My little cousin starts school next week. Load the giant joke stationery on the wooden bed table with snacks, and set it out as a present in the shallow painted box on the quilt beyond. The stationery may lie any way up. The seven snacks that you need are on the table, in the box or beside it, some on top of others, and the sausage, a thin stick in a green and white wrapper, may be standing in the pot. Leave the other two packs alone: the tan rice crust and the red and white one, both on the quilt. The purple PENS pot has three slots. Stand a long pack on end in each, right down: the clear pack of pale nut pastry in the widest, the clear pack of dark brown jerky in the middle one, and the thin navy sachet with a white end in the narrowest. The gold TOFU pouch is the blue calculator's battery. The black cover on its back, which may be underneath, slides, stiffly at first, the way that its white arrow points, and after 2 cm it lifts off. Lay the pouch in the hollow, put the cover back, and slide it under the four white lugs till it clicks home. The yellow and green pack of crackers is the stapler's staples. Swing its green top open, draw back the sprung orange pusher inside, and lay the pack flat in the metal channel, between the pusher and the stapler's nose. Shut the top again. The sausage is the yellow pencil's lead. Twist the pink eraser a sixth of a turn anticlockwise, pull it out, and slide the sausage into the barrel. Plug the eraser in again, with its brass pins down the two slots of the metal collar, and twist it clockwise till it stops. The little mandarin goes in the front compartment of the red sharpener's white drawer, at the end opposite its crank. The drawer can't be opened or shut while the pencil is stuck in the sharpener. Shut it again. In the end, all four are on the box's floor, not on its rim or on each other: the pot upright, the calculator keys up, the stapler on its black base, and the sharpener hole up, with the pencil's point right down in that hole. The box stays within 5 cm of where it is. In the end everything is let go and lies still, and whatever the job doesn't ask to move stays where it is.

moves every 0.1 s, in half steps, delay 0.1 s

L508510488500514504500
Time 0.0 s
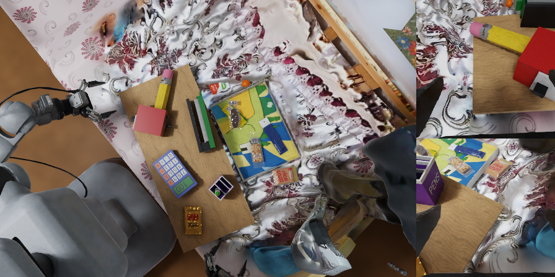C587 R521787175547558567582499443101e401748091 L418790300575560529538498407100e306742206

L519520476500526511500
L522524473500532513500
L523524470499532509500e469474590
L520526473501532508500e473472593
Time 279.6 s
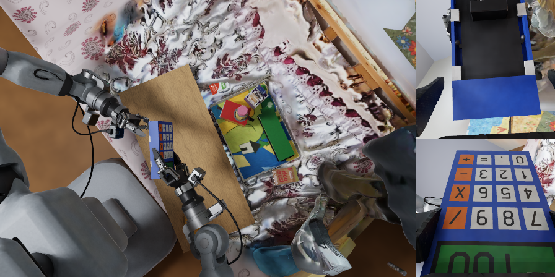C587 R463747257448513584535593507088e514722104 L464748263583474450534594507099e349695313

L512492491
L513494489
L516492490
L512492491
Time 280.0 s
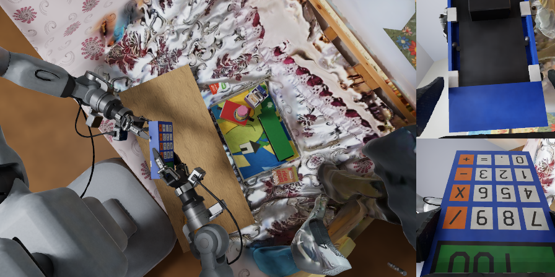C587 R463747257448513584535593507088e514722104 L466747261583474450534594507099e350696314

L512494491
L512494491
L512494491
L508494493
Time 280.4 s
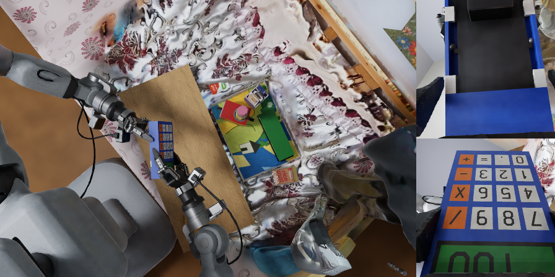C587 R463747257448513584535593507088e514722104 L469746260583474450534594507099e351696314

L503496497
hold
hold
hold
L502498499497498499460
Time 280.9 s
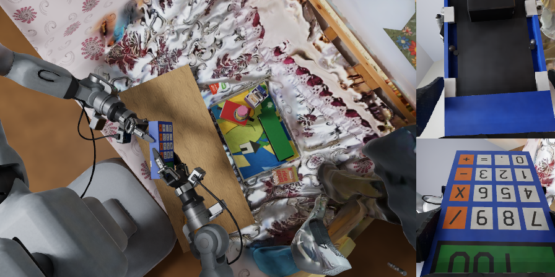C587 R463747257448513584535593507088e514722104 L469746259583474450534594507099e352696314

L502498499497498499460
L499500496500500500460
L499500496500500500460
L499498496500500500460
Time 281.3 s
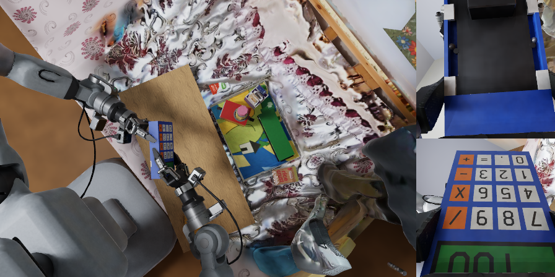C587 R463747257448514584535593507088e514722104 L469746260583473451534594507088e352697314

L499500498500500500460
hold
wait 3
R500500500500500500514
R500498500500500500514
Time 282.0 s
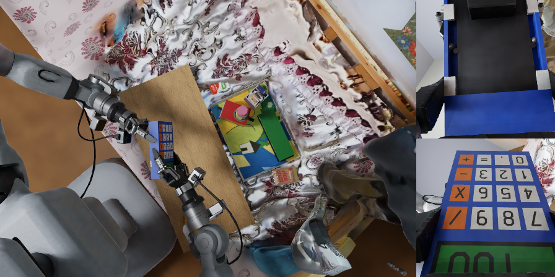C587 R463747257448513584535593507088e514722104 L469745260583473451534594507088e352697314

R500500500500500500511
R499504498
R499506498
R499506498
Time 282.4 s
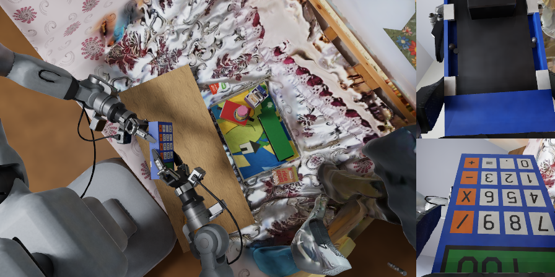C587 R463746258448513585535593507100e514721103 L469746259583473451534594507088e352697314

R499506498
R499506498
R499506498
R499506498
R499504498
R499504498
R499504498
R501504497
R501504497
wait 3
R516498475
R533494450
R530496459
R527492458
R531488446
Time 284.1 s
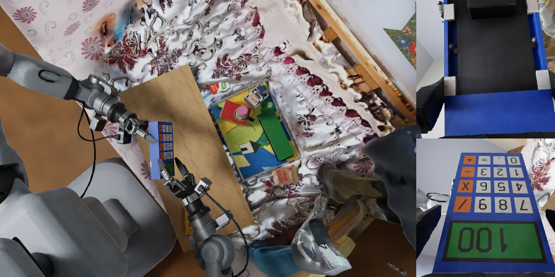C587 R468746249448513584535594507100e511715097 L469746259583473451534594507088e352697314

R530494459
R536500465 L508514497496506512490
R549500459499502498500 L514530493493510526490
R550504467497504497500 L514528497495506521490
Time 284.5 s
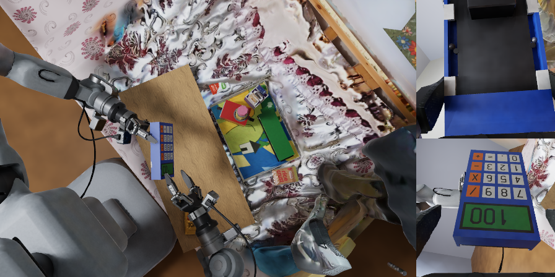C587 R474744240448513584535594507100e506708090 L470748259583477449528596504088e352696314

R551508477496504495500 L511524496494506519490
R563510479496504495500 L512532493492508524490
R572512480496506495500 L514530497494506524490
R572512480496506495500 L514532497494506524490
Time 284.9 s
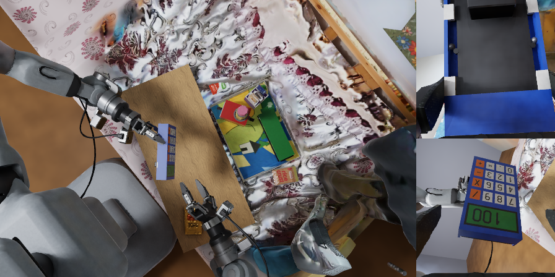C587 R485747234450517585537593503100e503704086 L473753257583488446513599498088e354694315

R571512478493506494500 L514534497493506526490
R572512480495506493500 L514532497494504525490e507494502
R541504491 L516536496493504528490e511492502
R516500498 L517540494491504533490
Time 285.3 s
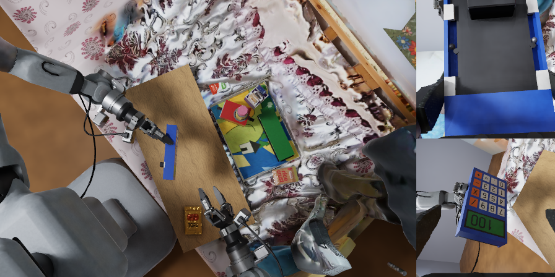C587 R497749230453521586540592499100e502702085 L476760257582501443493599493088e357692315

R503496501 L520542491490506536490
R503496501 L519544493490504538490
R503496501 L519546493492502537490
R503496501 L517544494492500537490
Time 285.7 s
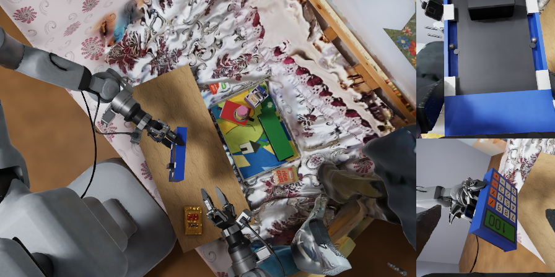C587 R498750230454521586540592499100e502702085 L480769255578518441467593485088e364688316

R503496501 L517546494492500537490
R503496501 L517544494492500537490
L517546494494498536490
L519546493494496536490
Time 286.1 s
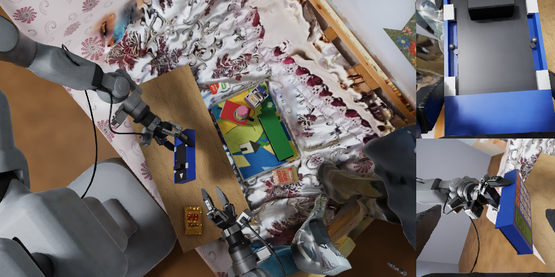C587 R498749230454521586540592499100e502702085 L484778253572535440443580479088e375683317

L517546494495496538490
L517546494497494537490e555486493
L518544496496492536490e550492492
L521542492494492536490
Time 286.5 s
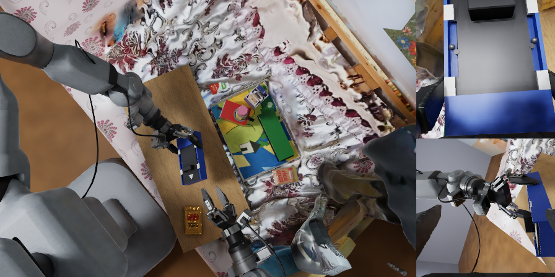C587 R498749230454521586540592499100e502702085 L487788252563552442425560472088e388678315

L521546492497492537490
L521544494500490534490
L519542495500488534490e553502487
L519542493500488534490e552508485
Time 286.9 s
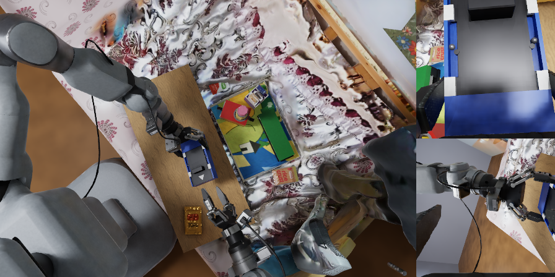C587 R498749230454521586540592499100e502702085 L491797250551566445414537464088e401676312

L523542492500488534490
L523544492500486534490
L523544494502484533490
L521544494504484533490
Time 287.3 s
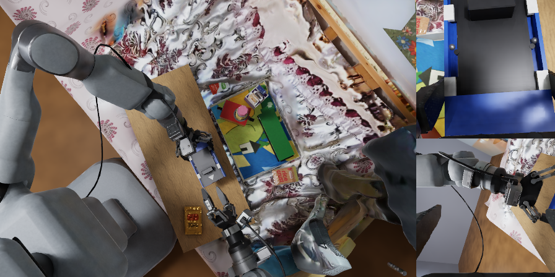C587 R498749230454521586540592499100e502702085 L494806249538578450412514454088e412677309

L519542493502490523490
L513538495500494513490
L504536500500494511490
L504526499499496509490e509528501
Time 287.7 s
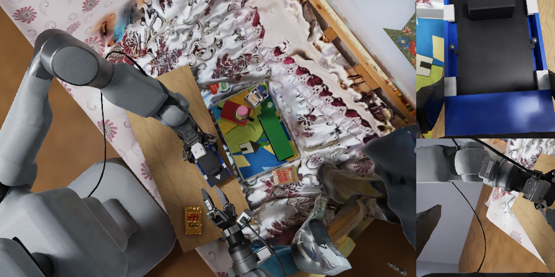C587 R498749230454521586540592499100e502702085 L497814248530584454415501448088e421681305

L506520498e501528504
L504518499
L500516500
L501514502
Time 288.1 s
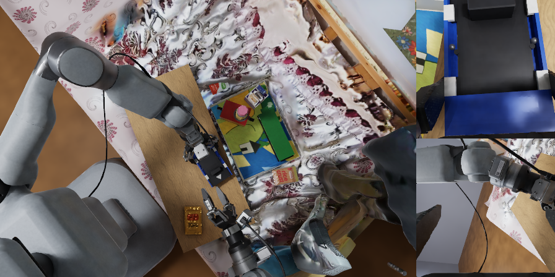C587 R498749230454521586540592499100e502702085 L498818248528585454415499447088e422685305

L502514499
L500516500
L500514500
L499510503e494514507
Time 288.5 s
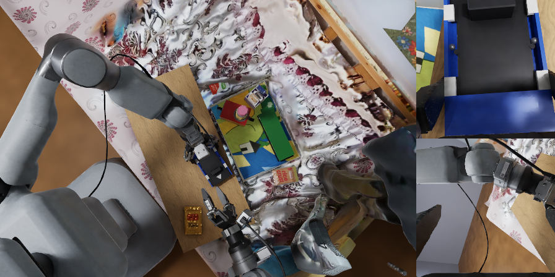C587 R498749230454521586540592499100e502702085 L498821248528584454415499447088e423687305

L500504500e493510505
hold
hold
hold
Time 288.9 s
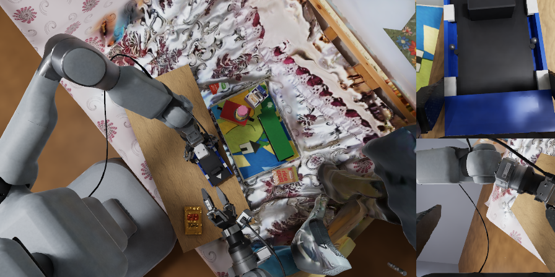C587 R498749230454521586540592499100e502702085 L498821248528585454415499447088e422689306

hold
R503518501496496484460
R507536502495492470460
R508538504496490465467
R508538504496490465486
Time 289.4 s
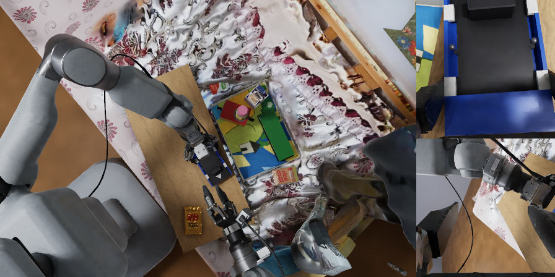C587 R499755230454531583553585498067e503703086 L498822248528584454415499447088e422689306

R508536504496488465500
R506536504496484465500
R507538506496484465500
R508536505496484467500
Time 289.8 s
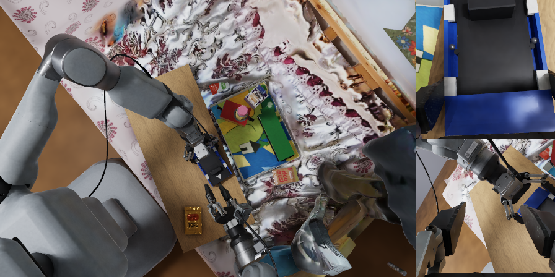C587 R502764229457546577574567501058e505705088 L498822248528584454415499447088e422689306

R506538504495482468500
R506538504493480469500
R506536504493480470500
R507536506495480470500
